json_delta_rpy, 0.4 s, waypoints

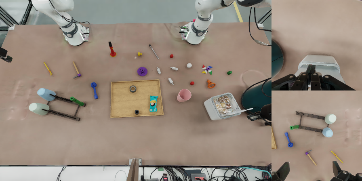R 537 -529 501, -8 -1 -100, -4 -100 1, 85. L 726 628 229, 0 5 -100, 30 -95 -5, 0. Camera 829 28 933, -34 -2 -94, 0 100 -2

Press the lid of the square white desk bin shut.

{"right": {"position": {"x": 0.0, "y": 0.0, "z": 0.1}}, "left": {"position": {"x": -6.4, "y": -11.8, "z": -8.8}, "rotation": {"roll": -2.9, "pitch": 0.0, "yaw": -2.3}}}
